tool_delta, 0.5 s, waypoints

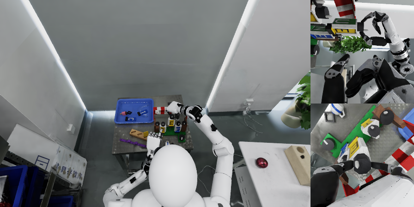R 108 890 601, -7 100 5, -69 -9 71, 28, tips -5 111 212, -5 156 204, -15 117 145, -33 120 143, -51 125 142. L 41 891 483, 79 -2 61, -5 -100 2, 49, tips 86 91 178, 89 168 183, 74 120 126, 90 121 117, 107 125 111. Camera 1117, 0 78 63, 100 0 0

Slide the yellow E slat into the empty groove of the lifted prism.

R499495536497500499472t500500500i500500500 L500500500500500500507t500501500i500499500
